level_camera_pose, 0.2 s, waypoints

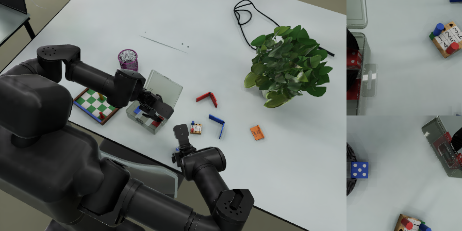R 33 1215 543, -15 86 48, 96 0 29, 21. L -48 1204 719, 32 94 14, -57 31 -76, 27. Camera 1236, 0 86 51, 100 0 0
R508804386485586548596500529021 L488801430532594514443531424027

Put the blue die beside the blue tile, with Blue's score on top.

R507801386485586548596500529010 L488791430532594514443531424025
